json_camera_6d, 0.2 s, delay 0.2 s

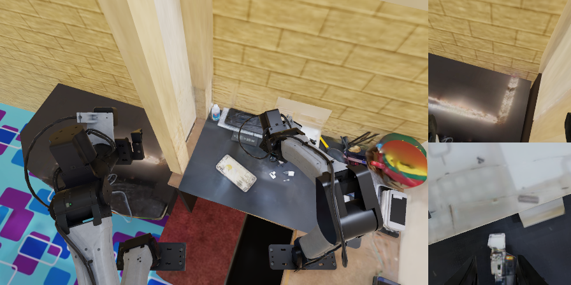R 223 20 909, 24 7 97, 82 53 -24, 30. L -234 -23 637, 1 -53 85, 100 0 -2, 98. Camera 868, -1 -42 -91
{"right": {"position": [0.223, 0.020, 0.909], "rotation": [0.527, -0.847, -0.065, 0.816, 0.526, -0.238], "gripper": 0.030}, "left": {"position": [-0.234, -0.023, 0.637], "rotation": [-0.014, -0.850, -0.527, 1.000, -0.004, -0.020], "gripper": 0.098}}

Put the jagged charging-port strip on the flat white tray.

{"right": {"position": [0.225, 0.029, 0.917], "rotation": [0.533, -0.845, -0.041, 0.810, 0.524, -0.263], "gripper": 0.031}, "left": {"position": [-0.234, -0.023, 0.637], "rotation": [-0.014, -0.849, -0.528, 1.000, -0.004, -0.019], "gripper": 0.098}}
